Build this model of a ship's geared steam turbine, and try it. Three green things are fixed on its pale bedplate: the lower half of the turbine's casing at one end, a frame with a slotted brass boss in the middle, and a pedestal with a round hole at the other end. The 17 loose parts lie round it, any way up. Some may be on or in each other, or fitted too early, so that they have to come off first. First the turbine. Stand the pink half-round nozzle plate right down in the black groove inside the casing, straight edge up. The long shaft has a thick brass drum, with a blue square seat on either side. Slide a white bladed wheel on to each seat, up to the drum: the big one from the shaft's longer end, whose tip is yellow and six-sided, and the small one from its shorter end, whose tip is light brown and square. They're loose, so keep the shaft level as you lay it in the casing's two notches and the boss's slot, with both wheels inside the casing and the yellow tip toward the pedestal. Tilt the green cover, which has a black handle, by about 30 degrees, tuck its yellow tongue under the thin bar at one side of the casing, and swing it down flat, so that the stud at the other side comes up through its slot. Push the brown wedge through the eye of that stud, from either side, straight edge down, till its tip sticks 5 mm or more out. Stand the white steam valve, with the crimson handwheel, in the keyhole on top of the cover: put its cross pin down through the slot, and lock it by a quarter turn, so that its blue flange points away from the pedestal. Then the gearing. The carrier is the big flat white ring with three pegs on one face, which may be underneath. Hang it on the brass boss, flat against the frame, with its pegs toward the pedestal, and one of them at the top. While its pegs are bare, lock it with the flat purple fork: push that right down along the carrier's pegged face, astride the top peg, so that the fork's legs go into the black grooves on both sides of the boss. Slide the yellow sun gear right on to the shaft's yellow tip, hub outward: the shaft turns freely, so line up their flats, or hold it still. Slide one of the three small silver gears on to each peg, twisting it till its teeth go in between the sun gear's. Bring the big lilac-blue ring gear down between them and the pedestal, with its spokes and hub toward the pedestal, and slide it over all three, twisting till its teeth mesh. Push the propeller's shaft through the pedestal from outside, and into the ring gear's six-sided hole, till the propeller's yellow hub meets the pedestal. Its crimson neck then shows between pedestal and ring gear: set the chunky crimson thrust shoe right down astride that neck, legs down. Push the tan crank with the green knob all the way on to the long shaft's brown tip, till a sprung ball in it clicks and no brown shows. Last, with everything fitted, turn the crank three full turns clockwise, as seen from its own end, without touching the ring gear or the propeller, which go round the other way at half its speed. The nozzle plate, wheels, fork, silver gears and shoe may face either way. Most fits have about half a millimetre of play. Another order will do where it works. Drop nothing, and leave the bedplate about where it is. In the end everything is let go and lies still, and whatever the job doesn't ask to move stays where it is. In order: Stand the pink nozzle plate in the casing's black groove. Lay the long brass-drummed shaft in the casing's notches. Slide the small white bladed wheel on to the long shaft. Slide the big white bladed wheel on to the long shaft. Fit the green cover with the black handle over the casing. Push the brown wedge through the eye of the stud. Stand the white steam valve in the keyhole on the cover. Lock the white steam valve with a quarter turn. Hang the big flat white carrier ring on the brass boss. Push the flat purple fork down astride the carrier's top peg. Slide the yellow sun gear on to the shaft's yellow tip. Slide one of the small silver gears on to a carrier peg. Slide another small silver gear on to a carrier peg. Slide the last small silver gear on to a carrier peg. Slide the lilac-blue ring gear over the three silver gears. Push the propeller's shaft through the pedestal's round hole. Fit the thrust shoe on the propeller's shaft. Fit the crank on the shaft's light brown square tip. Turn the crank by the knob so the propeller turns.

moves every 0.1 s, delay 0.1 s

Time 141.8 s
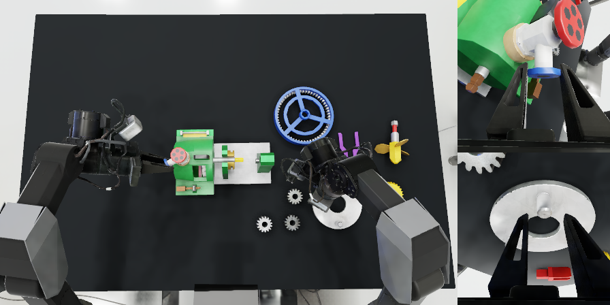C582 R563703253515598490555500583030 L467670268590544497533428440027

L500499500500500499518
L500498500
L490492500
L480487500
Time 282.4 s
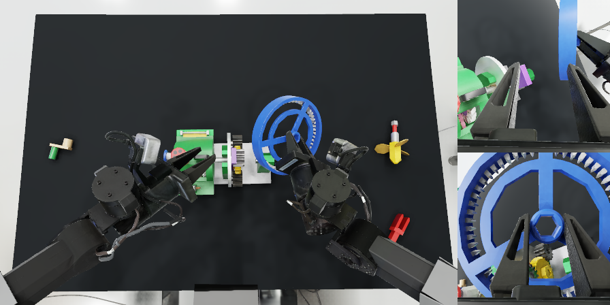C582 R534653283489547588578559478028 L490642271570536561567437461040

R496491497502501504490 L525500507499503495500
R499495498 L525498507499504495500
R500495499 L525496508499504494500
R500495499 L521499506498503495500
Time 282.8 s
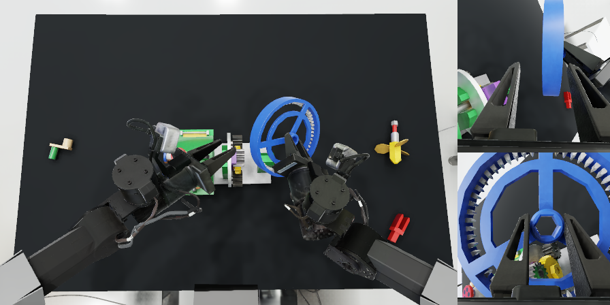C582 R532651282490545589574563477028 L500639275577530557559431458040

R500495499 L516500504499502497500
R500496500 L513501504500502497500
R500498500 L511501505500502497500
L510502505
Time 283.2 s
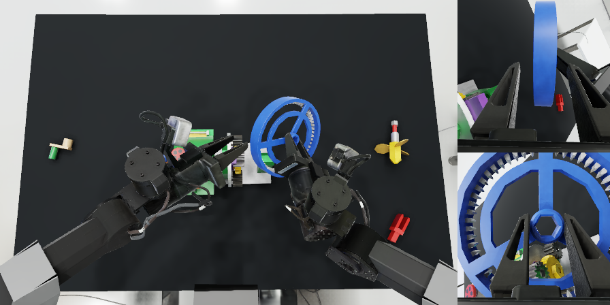C582 R532650281490544589574564477028 L505639277579527555555428457040

L509502505499501498500
L509502505499501497500
L509503504
L506503504
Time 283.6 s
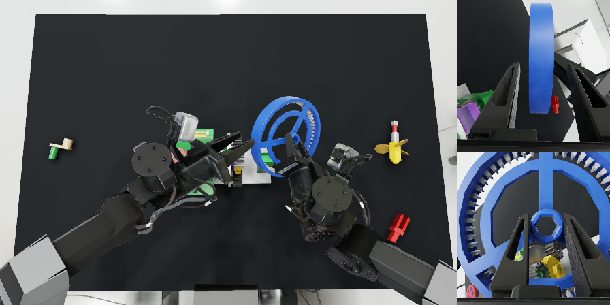C582 R533650281490544589573564477028 L509639278581525554552426457040

L504502502
L502501501
hold
hold
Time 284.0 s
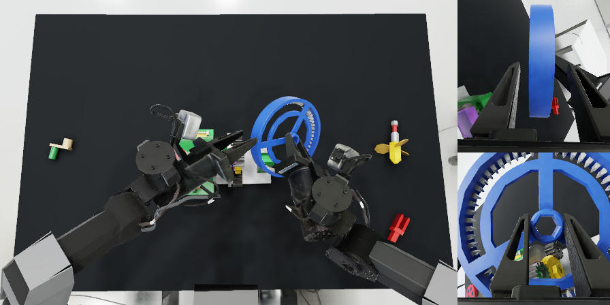C582 R532650281490544589573564477028 L510639279581525554551426457040

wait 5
L502502501
L505503502
L507504503
L505503502499500500500
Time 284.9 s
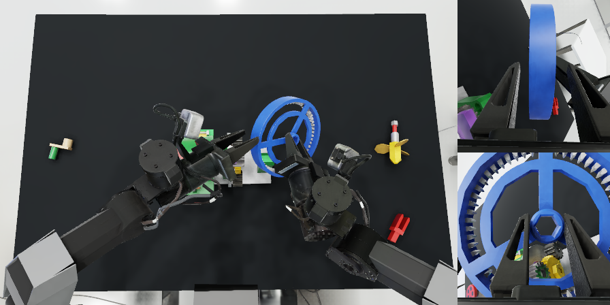C582 R532650281490544589573564477028 L511640279581525553551426457040

L505502502
L506501503
L507503503
L508504502
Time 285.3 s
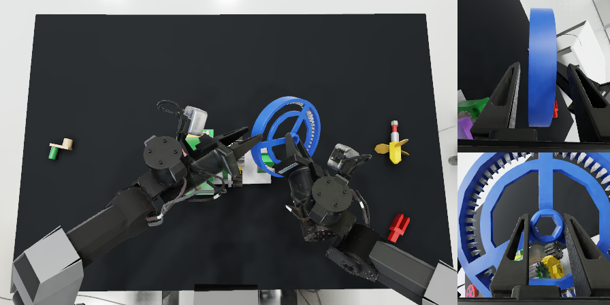C582 R532650281490544589573564477028 L512640281581524554551425457040

L508504502
L508503503
L505503501
L503503500
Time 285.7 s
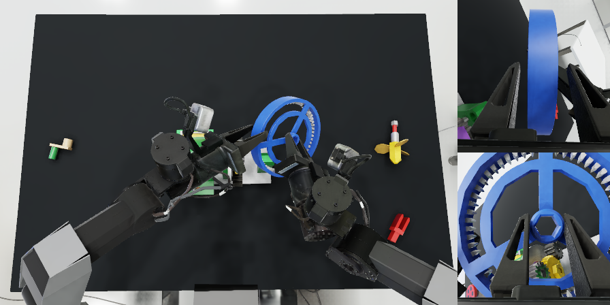C582 R532650281490544589573564477028 L515641282581524553550425457040

hold
hold
L500500499499500501460
L500500499499500500460
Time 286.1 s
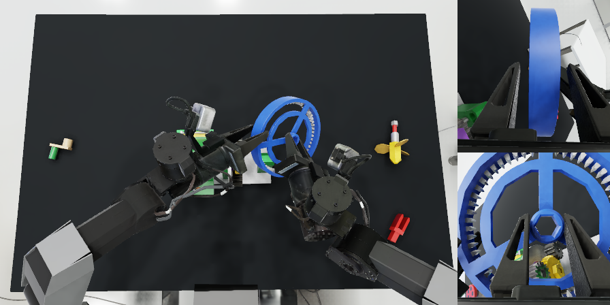C582 R532650281490544589573564477028 L515642282581524553550425457040

L500500500500500500475
L500500500500500500475
L500499500500500500475
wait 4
R501500501500500500518 L499498500
R502501501500500500518 L498497501501500499490
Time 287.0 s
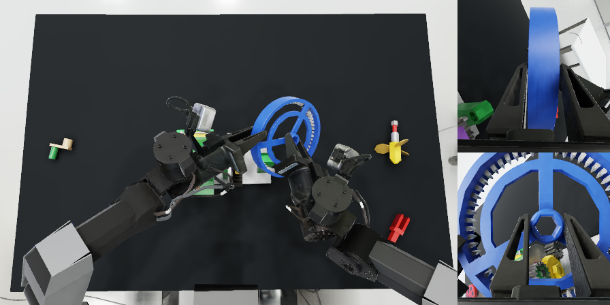C582 R532650281490544589573564477028 L515642282581525553551425457026

R502501501500500500515 L498497501
R501503500 L498495502
R500500489 L498494502
R500496478498499498500 L498494502
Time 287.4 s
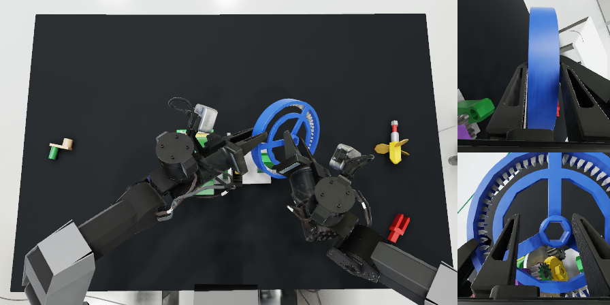C582 R533649281489543590572565477044 L516643282581526552551425458026

R505495474496498494500 L498494502
R509495475494496490500 L498494502
R520506483492496487500 L501497507506495502490
R528514490491496485500 L505500513510491507490
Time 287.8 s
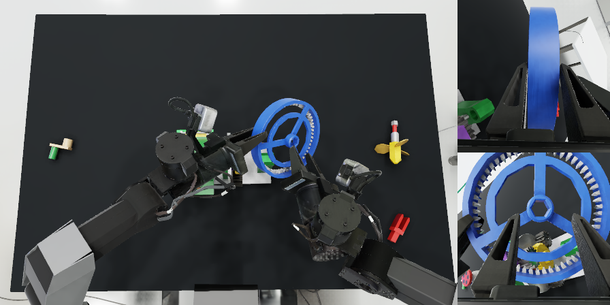C582 R536647273492548587578557476044 L515643283580526554552426457026

R521513495494498489500 L506503508506494506490
R523515497494499490500 L509504504504496505490
R527521496492497488500 L507506507506493507490
R528521497493498488500 L505503507507493506490
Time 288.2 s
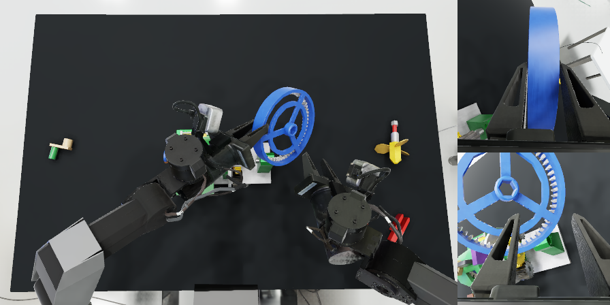C582 R544651271495556583586544475044 L516644287572527564563435457026

R529521497493499488500 L506503505506493506490
R532524497492498487500 L505504505506492508490
R531523497492498488500 L505503504505493507490
R532522497493499488500 L505503503505493507490
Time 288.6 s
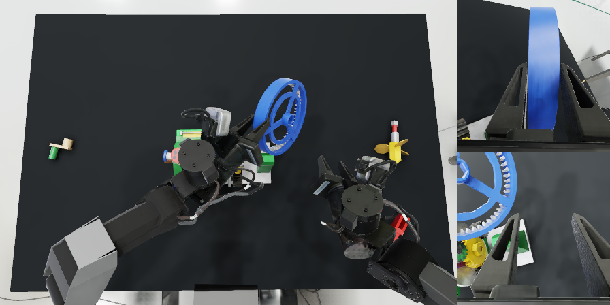C582 R555658270501563578593528476044 L517646290561528574574446460026

R534524498492499487500 L504503503505492508490
R533524498492499488500 L504503502505493507490
R533525498492499488500 L504503501504493507490
R534527499492499488500 L503504500504492508490
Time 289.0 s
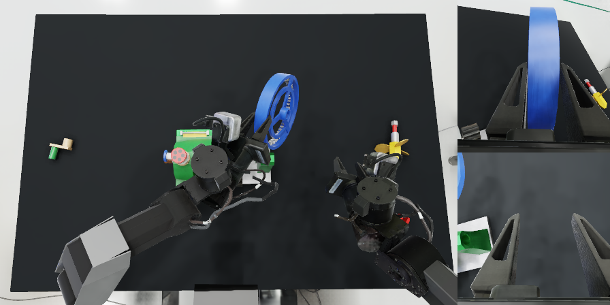C582 R566665270508568573597512477044 L517647291549529582584458465026

R533527499492499488500 L503504499503492508490
R534527499492500488500 L503504497503492508490
R534528499491499488500 L502504496503492509490
R533528499491499488500 L502504496502493508490
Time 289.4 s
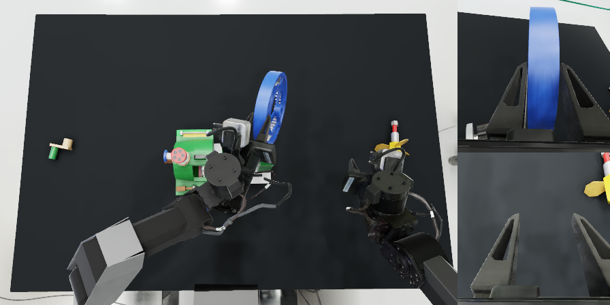C582 R578673270517571568598496480044 L516649291535531589592470474026

R533528499491500488500 L502505494501493508490
R534529499491499488500 L501505493501492509490
R532528498491499489500 L501505492501492508490
R533528498491500489500 L502507489500492509490
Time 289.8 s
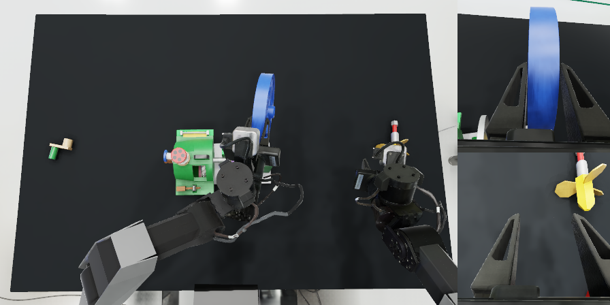C582 R590681271527573562596478485044 L515650290520532592597482485026

R533529499490499489500 L501508487499492510490
R530528499491499490500 L501507487499493509490
R527526498491500490500 L501508487499495506490
R524523498492500490500 L501508487499496505490
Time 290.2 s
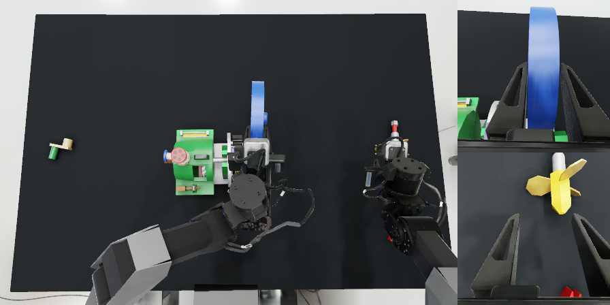C582 R600689272536574557592463490044 L514653286506534594600494496026

R521521499493500491500 L501509487499497505490
R516519498493500494500 L502509489499498504490
R513516499494500495500 L502508491
R511514500495500496500 L501507493
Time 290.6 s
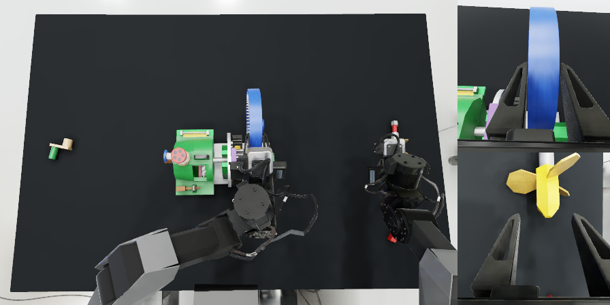C582 R607694273543573553588453494044 L514655282500535594600498501026

R509512501496500497500 L501505494
R508511501497501497500 L500504494
R508510501497501497500 L500503495
R506509499497500498500 L500501496
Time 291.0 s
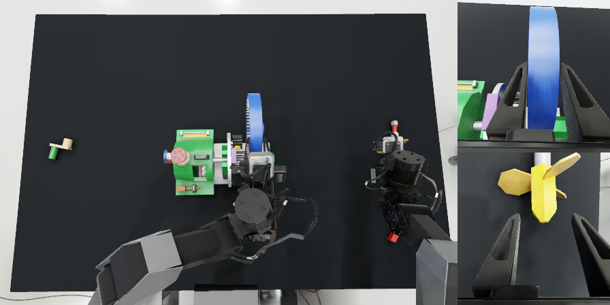C582 R609697274546573551586449495044 L514657281500535594600498501026

R504507498 L499501495
R503505497 L499503494
R502505497 L499502495
R502505497 L500500497
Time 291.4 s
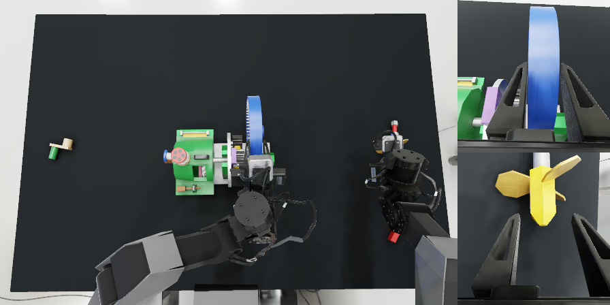C582 R610697275546572551585448496044 L514658280500535594600498501026

R503505496 L500499498
R502504497 L499498499
R501502499 L499498499
R500502499 L499498499
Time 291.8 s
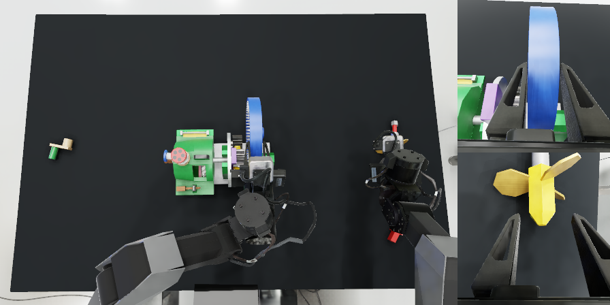C582 R611698275547572551585448496044 L514659279500535594600499501026

hold
hold
hold
hold
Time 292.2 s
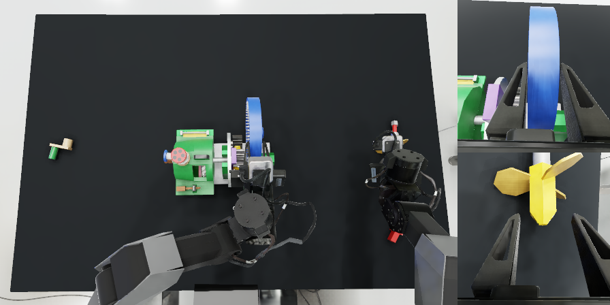C582 R611698274547573550585448496044 L514658279500535594600499501026

hold
L499503498498500500490
L498505496497500500490
L498503497
L499502497
L499504495
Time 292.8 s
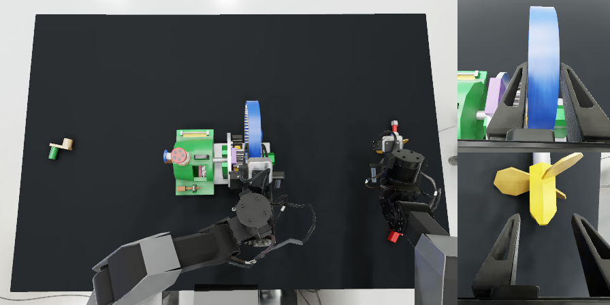C582 R611698274547573550585448496044 L513660278500538593600500500026

L500504496
L500504496
L500504496
L500503496
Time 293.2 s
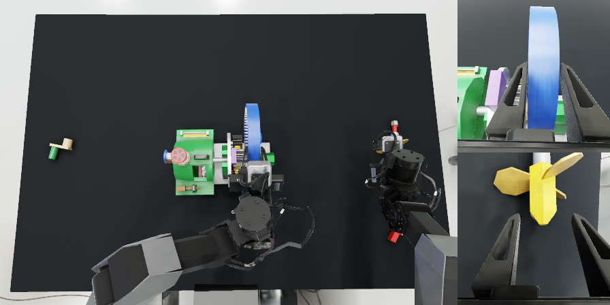C582 R611698274547573550585448496044 L513661276500538593600500501026

L500505496
L500505495
L500504496
L500504496
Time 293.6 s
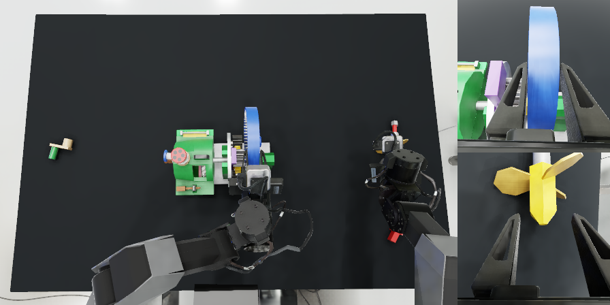C582 R611698274547573550585448496044 L513663275500538593600499501026

L500505496
L500504496
L501504496
L501505496
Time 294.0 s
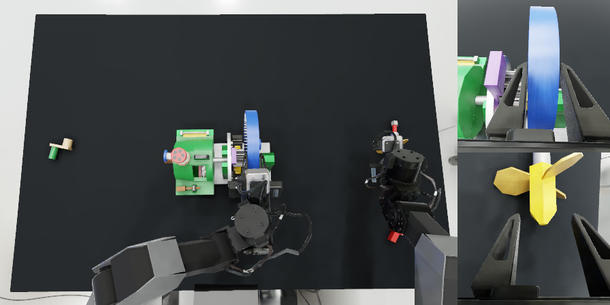C582 R611698274547573550585448496044 L513664273500538593600499501026

L501505496
L501507495
L501508494
L501507495
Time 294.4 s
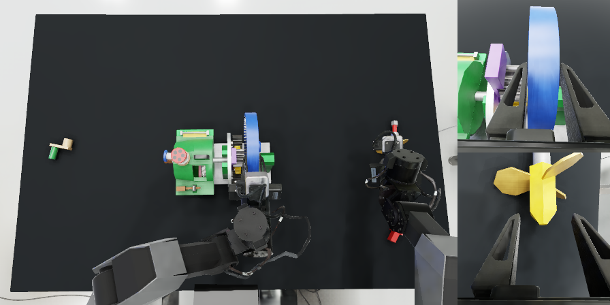C582 R611698274547573550585448496044 L513665272500537593600498501026

L502507495
L502508495
L502508495
L502509494
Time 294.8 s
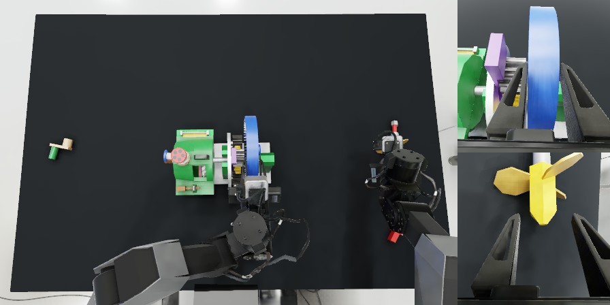C582 R611698274547573550585448496044 L513667270500537593600498501026

L502508494
L502508494
L501508494
L501509494
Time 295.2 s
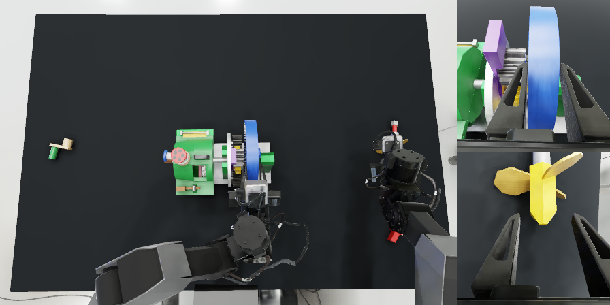C582 R611698274547573550585448496044 L513669268500537593600498501026

L502508494
L502508494
L502509494
L501509494
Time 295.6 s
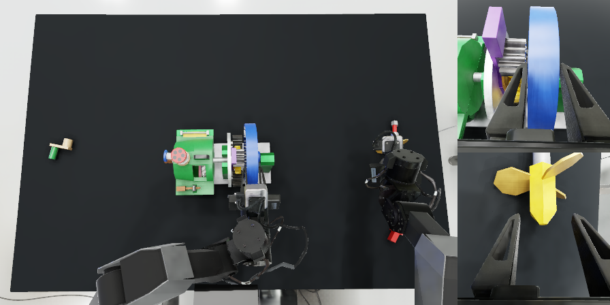C582 R611698274547573550585448496044 L513670266500537593600498501026

L500507497
L499504500
L500502501
hold
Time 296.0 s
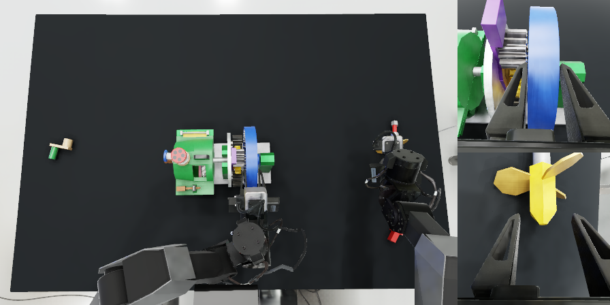C582 R611698274547573550585448496044 L513672265500538593600499501026

L500502501
L500502501
L500502501
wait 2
L500502501499500500490
L500502501
L499501501
L498498501
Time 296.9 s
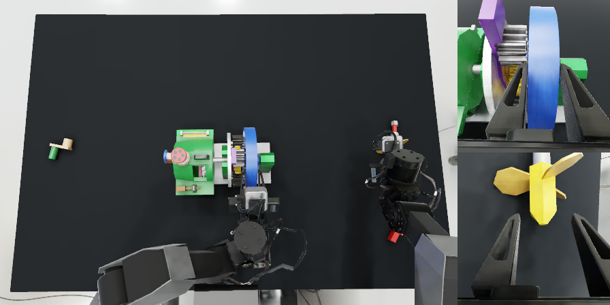C582 R611698274547573550585448496044 L513673265499539592600500500026

L497499501
L496499501
L496498501
L496498500
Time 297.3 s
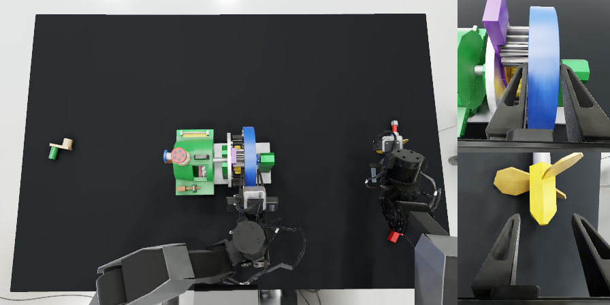C582 R611698274547573550585448496044 L512673265499538592600500501026

L493498501
L491498501
L489498502
L487498502
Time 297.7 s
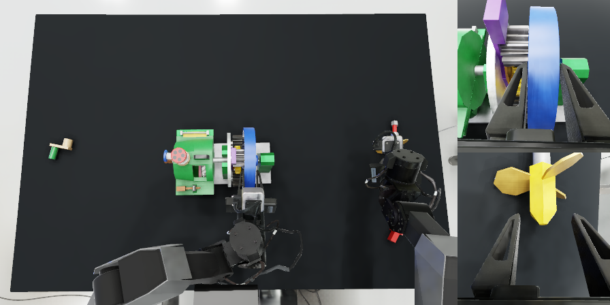C582 R611698274547573550585448496044 L512673265502538592600499498026

L486498503499497499490
L490498502
L491498501
L491499501
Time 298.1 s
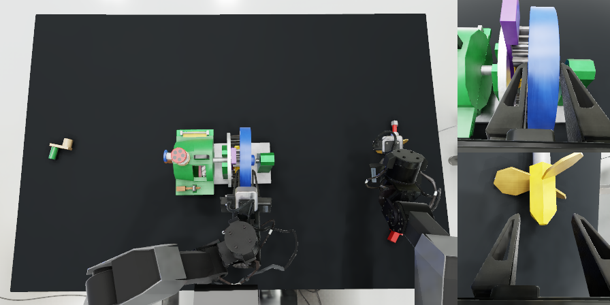C582 R611698274547573550585448496044 L509673265502539592600497499026

L491499502
L492499502
L492499502
L492499502500497501490
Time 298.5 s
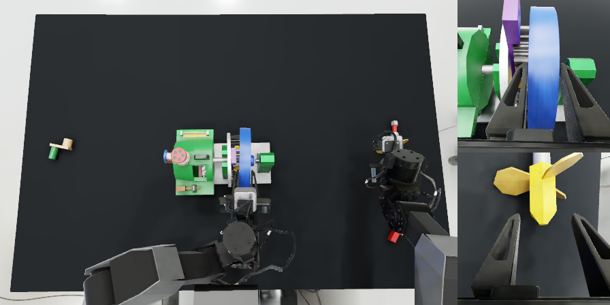C582 R611698274547573550585448496044 L509673265503539592600497498026

L492499503500497501490
L493499502
L494499502
L495499502
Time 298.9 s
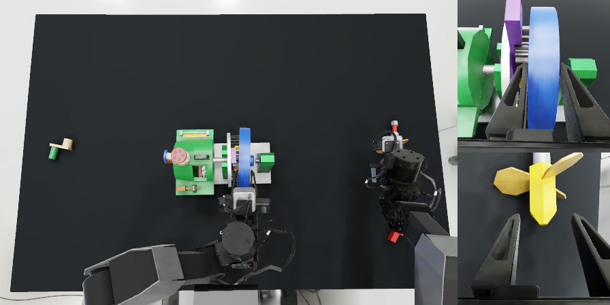C582 R611698274547573550585448496044 L508673265503539592600497498026

L497500502
L497500501
L498501501
hold
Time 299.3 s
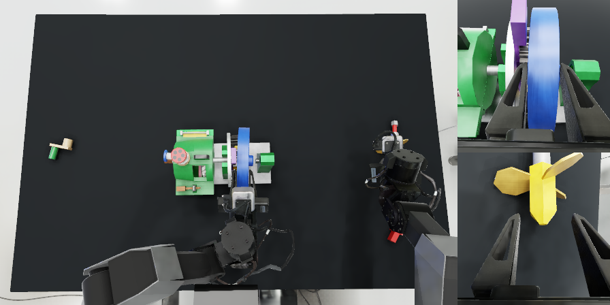C582 R611698274547573550585448496044 L507672265501539592600498500026

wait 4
L502501499500499502490
L505501498500499504490
L507502497500499504490
L508502497500499503490
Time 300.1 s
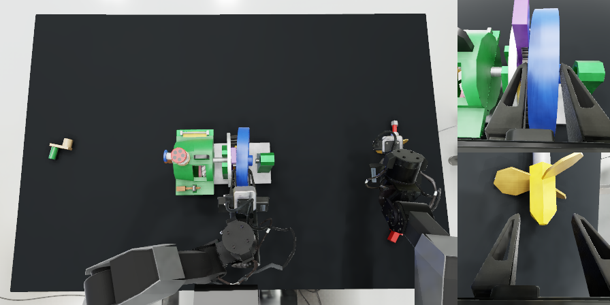C582 R611698274547573550585448496044 L507672265498539592600502502026

L509502497500498504490
L507502498
L505502498501501499490
L503502498
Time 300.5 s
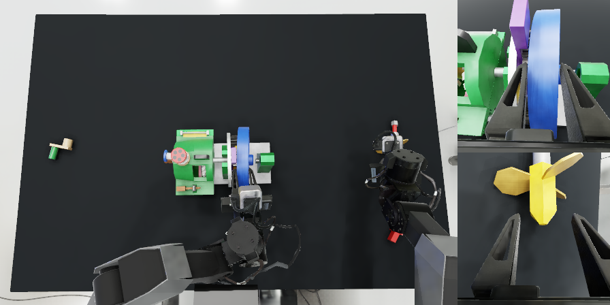C582 R611698274547573550585448496044 L507672266492538592600506506027

L503501498
L502501498
L501501499
L499501499
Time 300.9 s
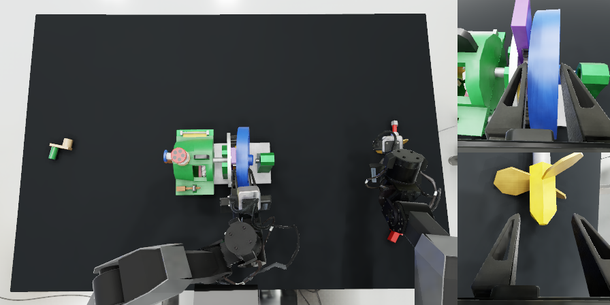C582 R611698274547573550585448496044 L507672266493538592600505506027

L498501499
L497501499
L496501499
L496501499
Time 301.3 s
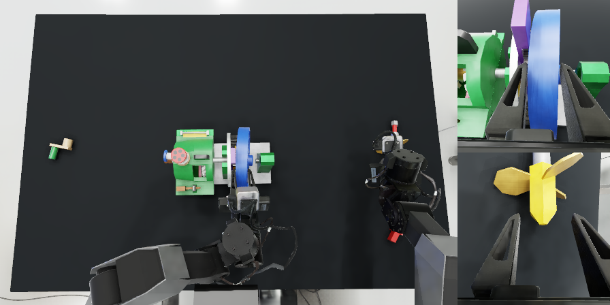C582 R611698274547573550585448496044 L507672265495537593600506503027

L500500500500500500490
hold
hold
hold
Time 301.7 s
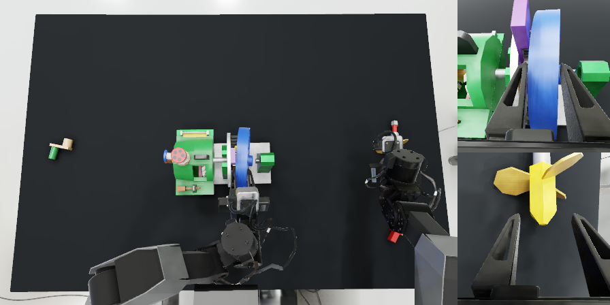C582 R611698274547573550585448496044 L506672265496537593600506502027

L502501499500499501490
L505501498501498503490
L505501498501497501490
L506501498501497500490
L507501498500498502490
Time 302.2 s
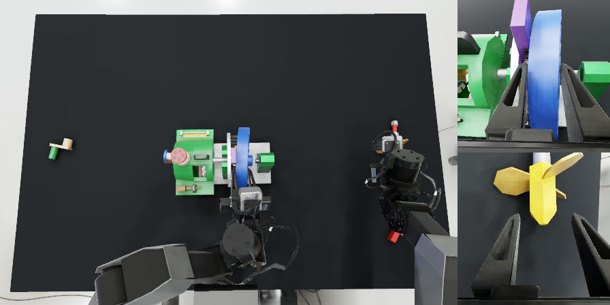C582 R611698274547573550585448496044 L507672266491536593599510505027

L508501497501497503490
L509501497501497503490
L508500496
L506499496
